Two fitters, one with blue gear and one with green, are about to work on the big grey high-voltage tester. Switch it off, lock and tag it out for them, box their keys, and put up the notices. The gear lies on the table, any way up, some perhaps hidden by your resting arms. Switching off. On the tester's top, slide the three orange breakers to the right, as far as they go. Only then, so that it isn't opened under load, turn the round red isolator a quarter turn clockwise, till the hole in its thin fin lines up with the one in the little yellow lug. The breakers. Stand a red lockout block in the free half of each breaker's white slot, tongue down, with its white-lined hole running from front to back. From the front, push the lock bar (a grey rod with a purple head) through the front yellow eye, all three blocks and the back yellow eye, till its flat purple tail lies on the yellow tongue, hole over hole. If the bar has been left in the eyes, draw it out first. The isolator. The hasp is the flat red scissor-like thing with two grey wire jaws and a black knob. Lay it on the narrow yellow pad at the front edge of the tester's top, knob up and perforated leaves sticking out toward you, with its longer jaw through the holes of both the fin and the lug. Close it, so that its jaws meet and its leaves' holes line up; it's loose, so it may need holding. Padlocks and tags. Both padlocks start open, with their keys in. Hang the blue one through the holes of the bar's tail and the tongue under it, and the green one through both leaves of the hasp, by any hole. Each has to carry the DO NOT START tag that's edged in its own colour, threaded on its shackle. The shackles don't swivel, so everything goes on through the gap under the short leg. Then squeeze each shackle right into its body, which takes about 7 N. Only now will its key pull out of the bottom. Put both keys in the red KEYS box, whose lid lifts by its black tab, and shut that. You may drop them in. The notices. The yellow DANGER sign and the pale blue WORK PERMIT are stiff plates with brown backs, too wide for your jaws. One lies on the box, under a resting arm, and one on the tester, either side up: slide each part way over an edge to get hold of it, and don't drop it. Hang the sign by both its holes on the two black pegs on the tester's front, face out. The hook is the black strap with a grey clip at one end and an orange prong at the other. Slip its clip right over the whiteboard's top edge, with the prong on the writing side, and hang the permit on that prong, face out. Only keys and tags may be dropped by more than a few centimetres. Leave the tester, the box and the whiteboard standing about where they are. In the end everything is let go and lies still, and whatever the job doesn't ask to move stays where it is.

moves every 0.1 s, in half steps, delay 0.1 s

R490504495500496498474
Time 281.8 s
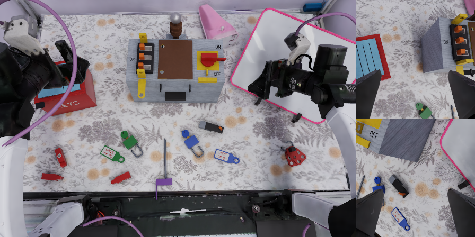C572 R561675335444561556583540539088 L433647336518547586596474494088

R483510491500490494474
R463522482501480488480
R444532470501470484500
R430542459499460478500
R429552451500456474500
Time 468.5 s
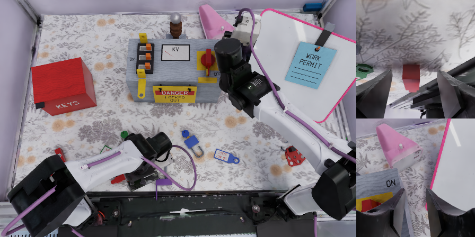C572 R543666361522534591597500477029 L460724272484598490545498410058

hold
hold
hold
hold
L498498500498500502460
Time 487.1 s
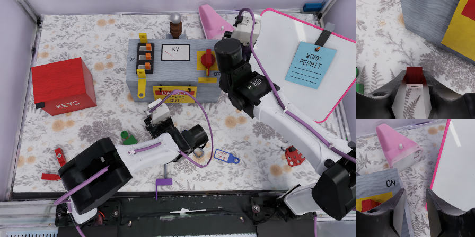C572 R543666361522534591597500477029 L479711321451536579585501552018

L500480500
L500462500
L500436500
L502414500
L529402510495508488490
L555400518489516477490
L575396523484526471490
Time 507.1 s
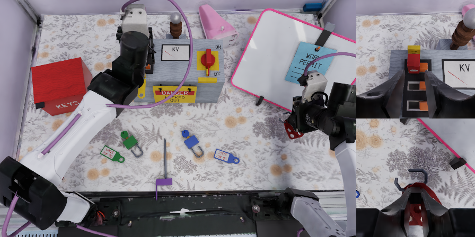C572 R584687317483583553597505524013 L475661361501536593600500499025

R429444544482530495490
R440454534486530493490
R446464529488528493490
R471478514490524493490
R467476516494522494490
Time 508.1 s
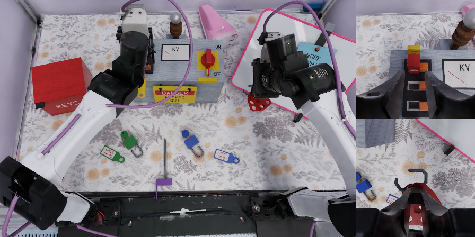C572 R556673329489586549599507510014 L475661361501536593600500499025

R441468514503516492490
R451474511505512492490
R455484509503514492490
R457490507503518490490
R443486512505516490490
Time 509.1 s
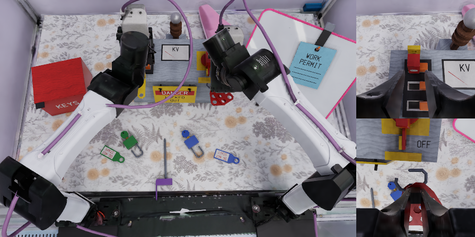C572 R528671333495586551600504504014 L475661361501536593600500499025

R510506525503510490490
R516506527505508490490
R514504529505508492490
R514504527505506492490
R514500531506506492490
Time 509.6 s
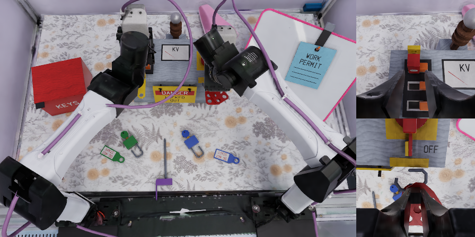C572 R527673334497587550600502502014 L475661361501536593600500499025

R516498535506506494490
R514498537506506494490
R514496535508504495490
R512494529508504495490
R511494523508502495490
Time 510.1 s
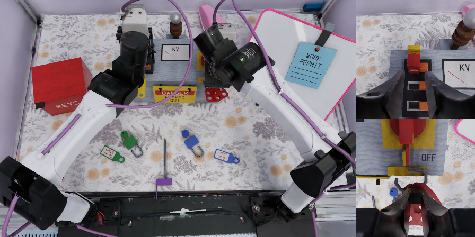C572 R527674337498587549600502500014 L475661361501536593600500499025

R511492519506502494490
R511492519506502494490
R513494517506502492490
R513494517506502492490
R513494517506502494490
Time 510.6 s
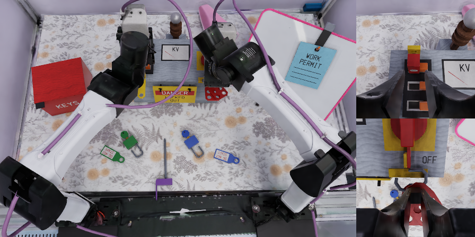C572 R527674338498586551600502501014 L475661361501536593600500499025

R511496513504502494490
R507496508
R502498504
hold
hold
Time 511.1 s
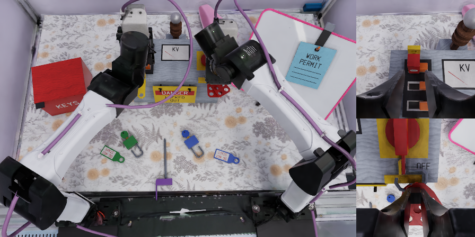C572 R529673340501585553600499499014 L475661361501536593600500499025

R498500496
R498502496
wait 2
R500502498
R500504500
R500504500
R498506500
R498506502
R498508502
R498508504498502500490
R496508504
R496506504
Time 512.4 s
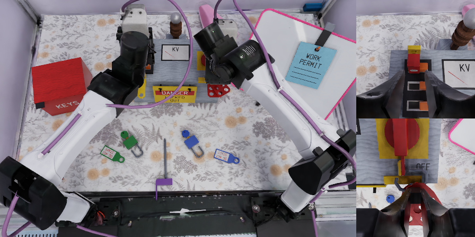C572 R529674340501585552600499499014 L475661361501536593600500499025

R496504504
R496500502
R496498502
R498498502
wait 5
R496500502
R494500502
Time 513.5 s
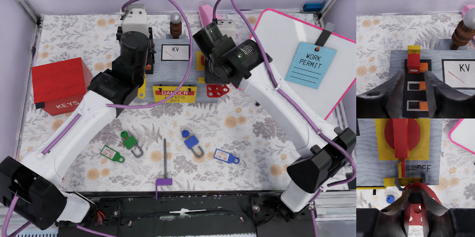C572 R529675341502586552600499499014 L475661361501536593600500499025

R494500502
R496500502
R496500500
R496500500
R496502498
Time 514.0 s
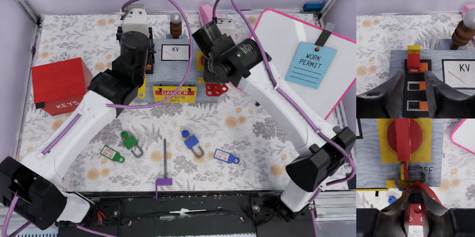C572 R528674342501585552600500498014 L475661361501536593600500499025

R496502498
R494502496
R494502496
R492500495
R490500495
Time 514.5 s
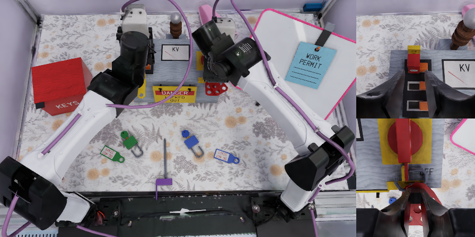C572 R528674342502585552600499497014 L475661361501536593600500499025

R488500493
R485502491
R483502491
R479502491
R479502489
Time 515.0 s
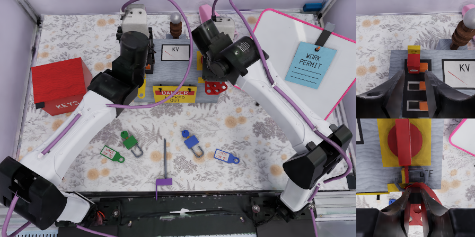C572 R528674343504585553600498496014 L475661361501536593600500499025

R479502489
R481502489
R481502489
R479502489
R481502489
R481502489
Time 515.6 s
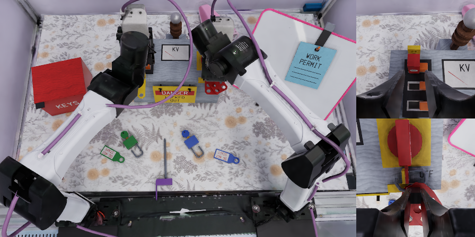C572 R528674343505585553600497496014 L475661361501536593600500499025

R483502489
R483502491
R485502491
R485502491
R484500493
R484500493
R484500495
R486500495
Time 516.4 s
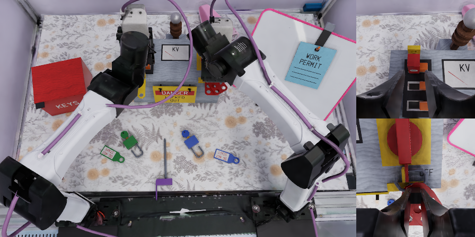C572 R528674342506585553600496496014 L475661361501536593600500499025

R486500497
R486500497
R486500497
R486500497
R488500497
R488500497
R488500497
R488500497
R488500497
R488500497
R490500497
R492500497
R492500497
R494500498
R496500498
hold
R498500498
R500500498
R502500498
R504500498
R504500498
R506500496
R508500499
R510498499
R530496504504504496490
R548496505505508490490
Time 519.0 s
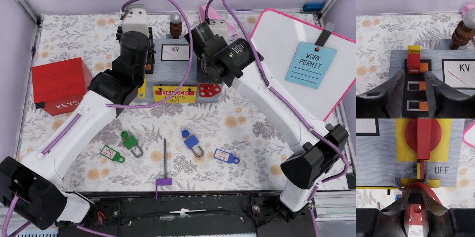C572 R523675341498586551600502500013 L475661361501536593600500499025

R552496505503508488490
R554496503503508488490
R556496504503508488490
R556496504503508488490
R556496504503508488490
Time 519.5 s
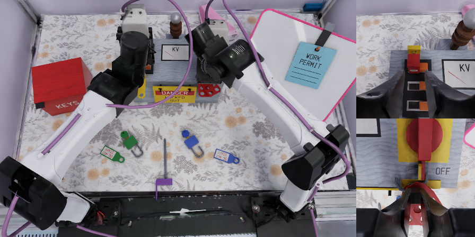C572 R522675341497585552600503501013 L475661361501536593600500499025

R556496504501508488490
R556494504501508488490
R554496503501508486490
R552496503501508484490
R546496503503506484490
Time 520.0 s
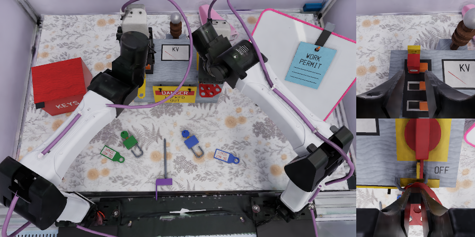C572 R524675340495586551600505501013 L475661361501536593600500499025

R538496504503506484490
R532498504503506486490
R524498506503506488490
R514498505503504492490
R506496506
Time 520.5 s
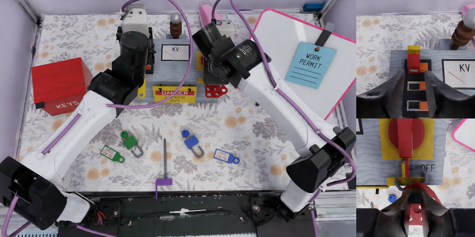C572 R528675340502586551600498499013 L475661361501536593600500499025

R499496508
R495494510
R493496510
R491496509
R494498508
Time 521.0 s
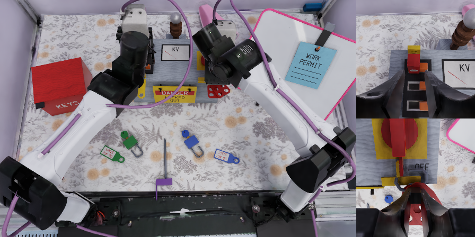C572 R529675340503586551600497498013 L475661361501536593600500499025

R494502506
R496504504
R496504504
R496504504
R496504504
R496504504
R496506502
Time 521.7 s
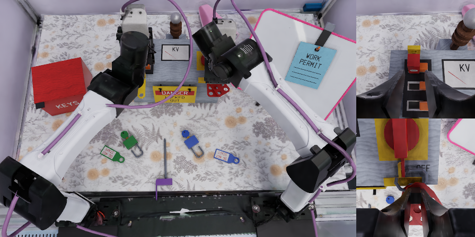C572 R529674341503585552600498498013 L475661361501536593600500499025

R498506502
R498506500
R498506500
R498506498
R498504498
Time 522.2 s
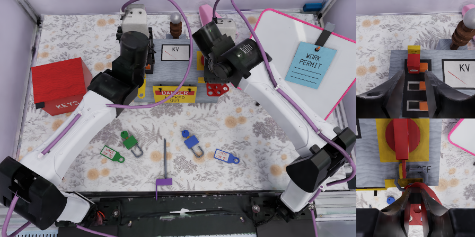C572 R528674341503585552600498498014 L475661361501536593600500499025

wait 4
R496500498
R494500498
R494500498
R494500500
R494500500
R494498498
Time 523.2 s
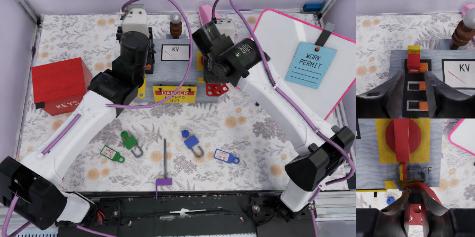C572 R528675342503585552600498498014 L475661361501536593600500499025

R494498498
R494498496
R492498495
R492500495
R490500493496500500490
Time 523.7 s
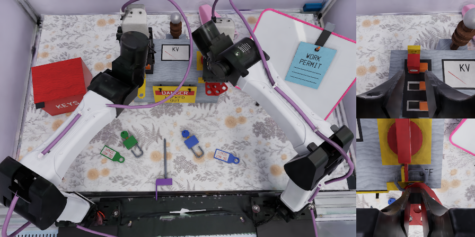C572 R528675342503585552600498498014 L475661361501536593600500499025

R488500493
R486500493
R482500493
R480500493
R480500493
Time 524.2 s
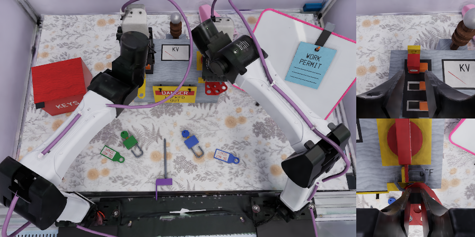C572 R528675342504586551600497497014 L475661361501536593600500499025

R480500493
R480500493
R480500493
R482500493
R482500493
